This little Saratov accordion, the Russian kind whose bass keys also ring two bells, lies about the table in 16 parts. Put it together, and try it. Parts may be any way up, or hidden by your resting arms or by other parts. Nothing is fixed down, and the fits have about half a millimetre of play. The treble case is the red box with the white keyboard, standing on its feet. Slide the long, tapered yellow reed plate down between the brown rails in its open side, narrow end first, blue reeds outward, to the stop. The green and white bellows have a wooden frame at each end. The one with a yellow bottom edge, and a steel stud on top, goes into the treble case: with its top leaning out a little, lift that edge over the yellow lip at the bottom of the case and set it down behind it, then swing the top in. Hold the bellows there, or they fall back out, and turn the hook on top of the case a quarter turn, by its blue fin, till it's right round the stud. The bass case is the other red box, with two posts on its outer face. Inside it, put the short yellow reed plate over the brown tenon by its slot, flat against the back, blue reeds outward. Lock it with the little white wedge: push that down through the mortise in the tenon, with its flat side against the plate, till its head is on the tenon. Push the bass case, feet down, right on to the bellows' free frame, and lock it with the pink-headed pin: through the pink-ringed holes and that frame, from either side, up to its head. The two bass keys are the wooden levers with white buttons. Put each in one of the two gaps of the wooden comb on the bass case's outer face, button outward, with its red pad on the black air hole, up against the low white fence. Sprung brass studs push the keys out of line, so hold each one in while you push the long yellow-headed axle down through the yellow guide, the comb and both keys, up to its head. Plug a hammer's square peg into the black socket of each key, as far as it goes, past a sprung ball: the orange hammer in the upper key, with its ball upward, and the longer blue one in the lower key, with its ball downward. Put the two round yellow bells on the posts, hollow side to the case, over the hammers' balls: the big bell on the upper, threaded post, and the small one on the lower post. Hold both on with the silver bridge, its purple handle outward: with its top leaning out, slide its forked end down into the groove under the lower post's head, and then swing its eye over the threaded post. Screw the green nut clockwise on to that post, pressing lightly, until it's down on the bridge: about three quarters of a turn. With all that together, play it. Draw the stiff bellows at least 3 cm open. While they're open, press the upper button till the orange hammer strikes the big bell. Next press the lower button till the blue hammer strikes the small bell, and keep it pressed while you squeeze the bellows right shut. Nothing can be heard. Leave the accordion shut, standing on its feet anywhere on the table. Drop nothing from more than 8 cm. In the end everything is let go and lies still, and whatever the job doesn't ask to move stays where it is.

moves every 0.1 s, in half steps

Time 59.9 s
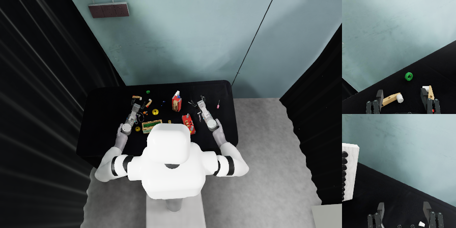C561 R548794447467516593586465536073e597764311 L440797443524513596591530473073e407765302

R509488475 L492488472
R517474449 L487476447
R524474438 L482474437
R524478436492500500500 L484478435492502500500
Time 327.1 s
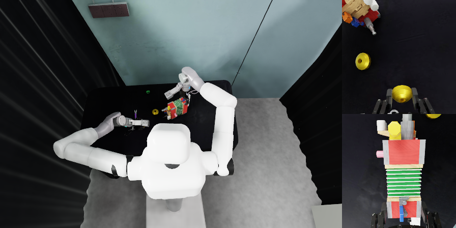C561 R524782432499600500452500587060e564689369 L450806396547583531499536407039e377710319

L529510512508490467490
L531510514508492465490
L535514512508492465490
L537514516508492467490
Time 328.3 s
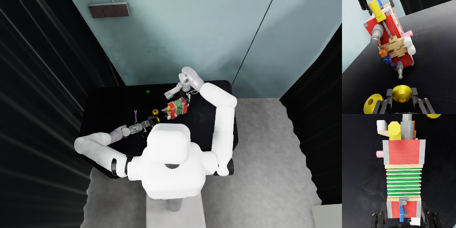C561 R524782432499600500452500587060e564689369 L475810408580529552540539417039e388733331

L515506509502498496490
L517500513
L521500511500500496490
L515500511
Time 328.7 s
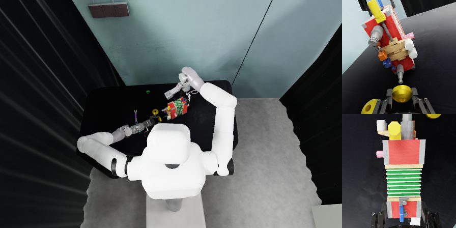C561 R524782432499600500452500587060e564689369 L478811410581527553541539418039e391735333

L513500509502498498490
L514500507
L514502505500500498490
L512500507
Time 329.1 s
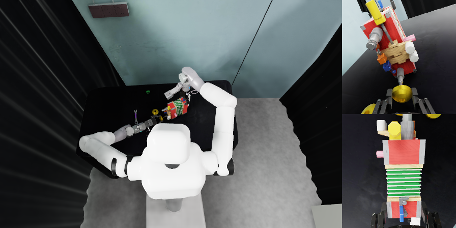C561 R524782432499600500452500587060e564689369 L481811412581525553542539418039e392736334

L506500506
hold
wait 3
L502500502
hold
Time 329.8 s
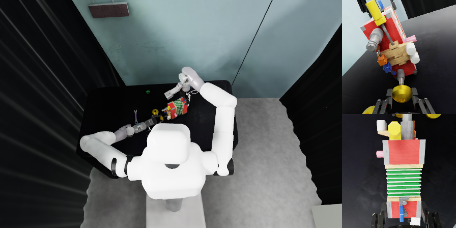C561 R524782432499600500452500587060e564689369 L482811412581525553542538418039e393737335

L506500504
L508500506
L510498505
L508498506
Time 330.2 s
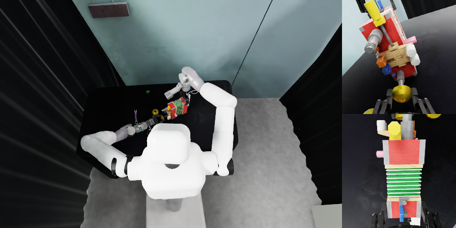C561 R524782432499600500452500587060e564689369 L484811413581525553542538418039e394737335

L506498506
L506498506
L510498507
L513498509
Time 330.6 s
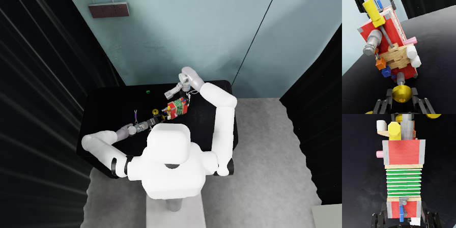C561 R524782432499600500452500587060e564689369 L485811414581525553542538418039e395738336

L513498509
L510498507
L512498507
L510498507
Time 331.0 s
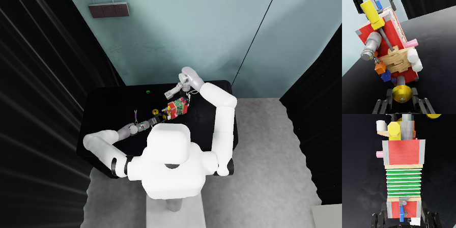C561 R524782432499600500452500587060e564689369 L487811415581525553542538418039e396738337

L513498509
L513498509
L508498506
L504498506
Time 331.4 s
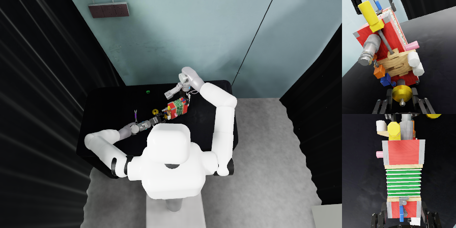C561 R524782432499600500452500587060e564689369 L489811416581525553542538418039e397739338

L506498506
L504498504
hold
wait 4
L500498502502500500490
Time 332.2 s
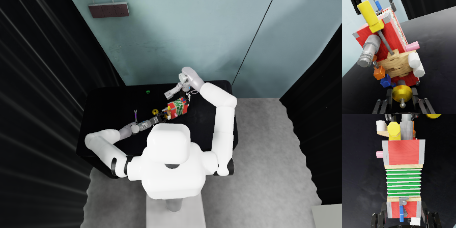C561 R524782432499600500452500587060e564689369 L490811416581525553542538418039e397739339

L500500500504498500490
L502500500
L504500500
L504500500
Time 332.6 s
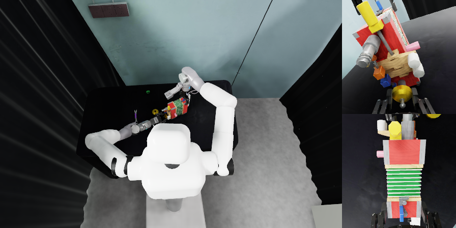C561 R524782432500600500452500588060e564689369 L490811417580524554543539419039e398739339

L504500500
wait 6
L502500498
hold
L502500498500500500514
L502500498500500500509
L502500498502500502507
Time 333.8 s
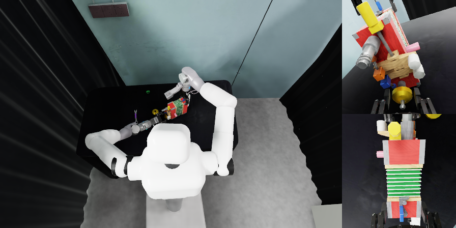C561 R523782432499600500452500588060e564689369 L490811417580524554543539419047e398739339

hold
hold
hold
L475490483498498502500
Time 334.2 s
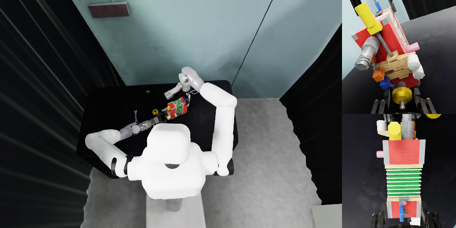C561 R523782432499600500452500588060e564689369 L490811416580525555543540419047e397739338

L452480467498496504500
L452482473498494504500
L473472486493486510520
L488456495489476519520
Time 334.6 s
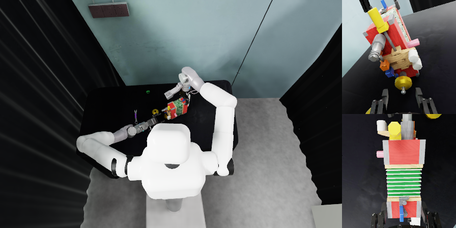C561 R523782432499600500452500587060e564689369 L482807412573533560547539421059e389732332

L494434496489474521512
L496426496489476519500
L494418500489478515500
L492418502489480513500
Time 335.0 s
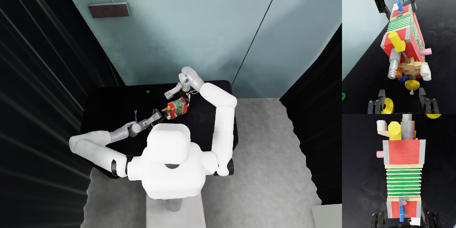C561 R523782432499600500452500587060e564689369 L480794411555549567556538426066e384724329

L492428504493484510500
L492428508494486508500e492486492
L487426511492484506500e494486494
L487420513490484505500
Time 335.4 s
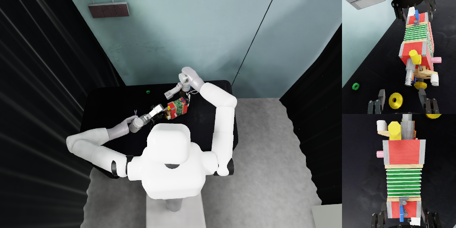C561 R523782432499600500452500587060e564689369 L478781412544558569562536430066e382720328

L492448508496492504500
L489448517496492502500
L479444517486486503500
L480424529488484505500
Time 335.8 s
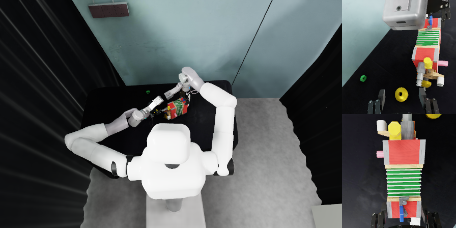C561 R523782432499600500452500587060e564689369 L474770414536565567567531433066e383716330

L482440533482486505500
L478458539474486504500
L478478539470488506500
L484496535470492508500
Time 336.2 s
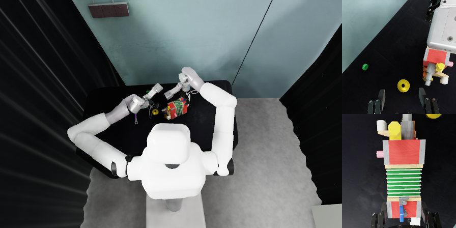C561 R523782432499600500452500587060e564689369 L470765420528579554572520433066e387712339

L488510527468494508500
L491516523466496508500
L493518518466498508500e543454552
L493520514467498510500e547428551
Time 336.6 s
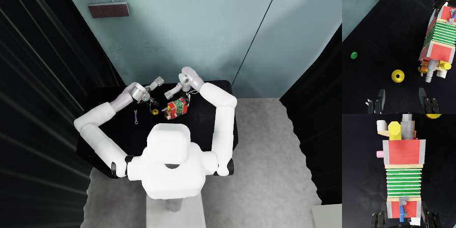C561 R523782432499600500452500587060e564689369 L469769422523592532572505431066e395707349

L485526517473498512500
L485534521477498511500
L489556517484498507500e538470528
L489566519
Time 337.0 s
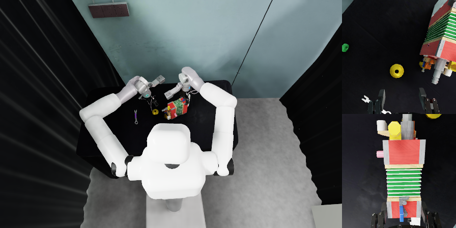C561 R523782432499600500452500587060e564689369 L468776425519596519573499431066e403698356

L487574513
L494548502
L496550500e513492509
L498562506e519494511
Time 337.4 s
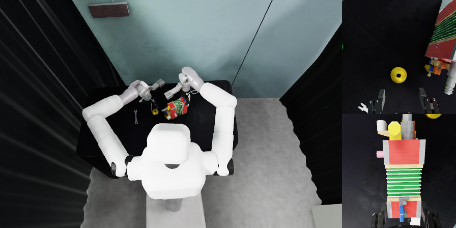C561 R523782432499600500452500587060e564689369 L468789427519596519573499432066e406700358

L490566503
L494548500
L498540500
L500538502
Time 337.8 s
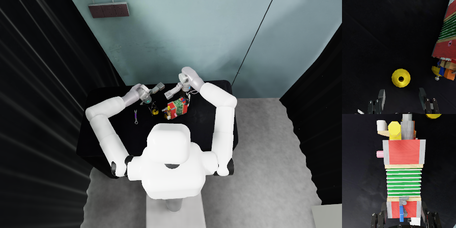C561 R523782432499600500452500587060e564689369 L467798428518597519573499432066e408703359

L500536500e515502509
L500530500e512496507
L496520502
L498516502
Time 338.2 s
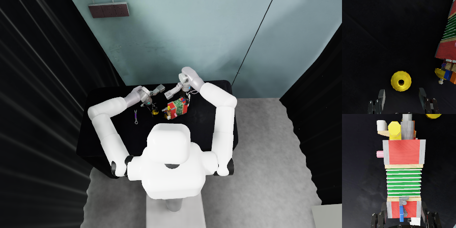C561 R523782432499600500452500587060e564689369 L467803428518597518573499432066e411703361

L498518500
L498518500
L498518500
L500516500
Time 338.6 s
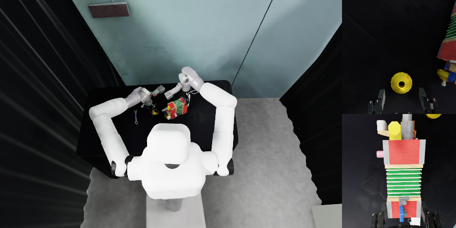C561 R523782432499600500452500587060e564689369 L467806428518597518573499432066e411705361

L500510500
L498504500
hold
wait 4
L502518500
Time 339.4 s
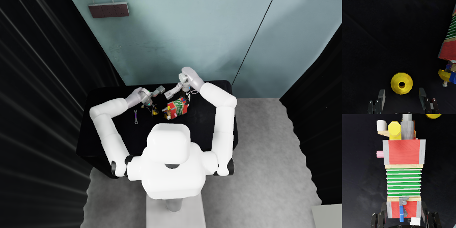C561 R523782432499600500452500587060e564689369 L467808428518597519573500432066e412706361

L502532502
L504532498
L504524500
L504520502
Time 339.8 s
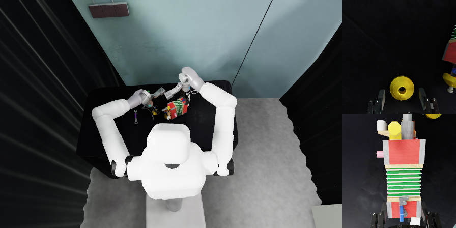C561 R523782432499600500452500587060e564689369 L468813429518597518573500432066e414708362

L502518502
L502512502
L502512502
L504512502
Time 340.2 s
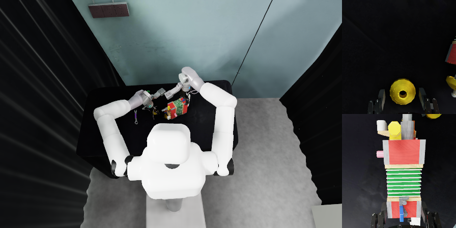C561 R523782432499600500452500587060e564689369 L468816429518597518573500432066e415710363

L504514502
L504514502
L502508500500502500460
L500504498500502500460
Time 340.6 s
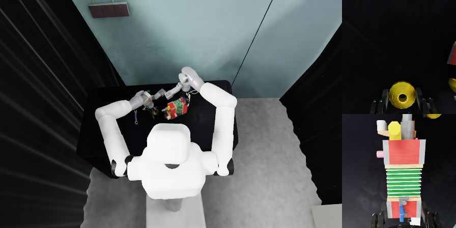C561 R523782432499600500452500587060e564689369 L469818429518597518573500431052e416711363

L500500500500500500460
L500500500500500500460
L500500500500500500460
L500500500500500500460
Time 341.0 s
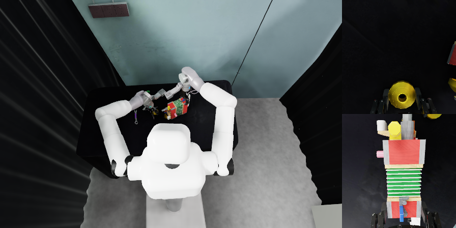C561 R523782432499600500452500587060e564689369 L469818429518597518572500431050e415711363

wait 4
L500474500502498494490
L502450500505496486490
L500446502508494473490
L500460496510492465490
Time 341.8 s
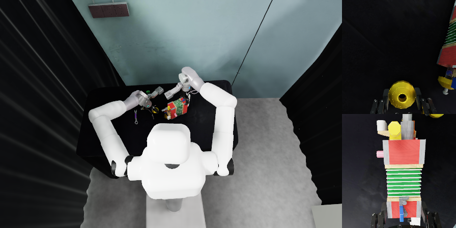C561 R523782432499600500452500587060e564689369 L469810429531592523574492433050e408709359

L495470488510490465490
L499472482508490465490
L501470478508492463490
L499470478508492463490
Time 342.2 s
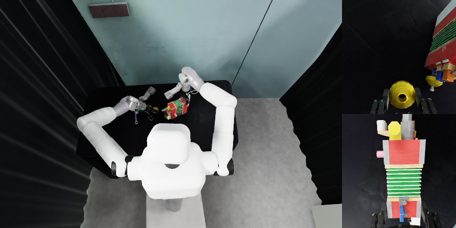C561 R523782432499600500452500587060e564689369 L470804426551580531574477436050e395711349

L497472476508492465490
L498470474508492465490e454526441
L500470470508490463490e458528440
L500472470508490463490
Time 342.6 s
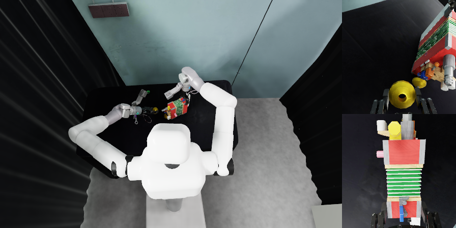C561 R523782432499600500452500587060e564689369 L470798422566564539570465439050e387714339

L500474470508492465490
L500474472508492465490
L502476472508490463490
L502478474508490463490
